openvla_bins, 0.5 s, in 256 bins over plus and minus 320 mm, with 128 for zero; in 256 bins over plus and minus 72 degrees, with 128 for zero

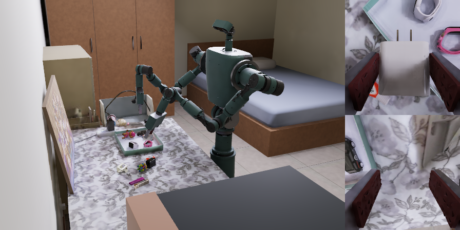R -212 -30 2235, 0 94 35, -13 -35 93, 43. L -137 112 1909, -43 82 37, 37 -22 91, 41. Camera 872, 0 -94 -34

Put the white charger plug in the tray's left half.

128 128 128 128 128 128 127 100 141 138 140 154 139 73
